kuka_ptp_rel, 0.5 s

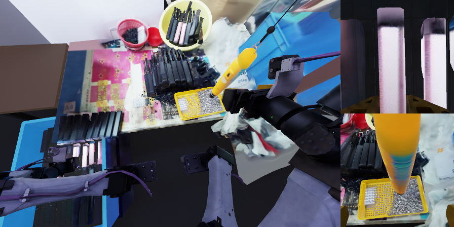R joints -41 39 65 -66 -32 -25, 188 -217 303, 84 -2 -54, -2 -100 1, 93. L joints 82 141 66 -12 22 79, 110 516 -168, 37 0 -93, 4 -100 2, 22. Camera 51 36 565, 34 -12 -93, -16 -98 8

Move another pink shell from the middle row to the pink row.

L: GRIP(11.2)
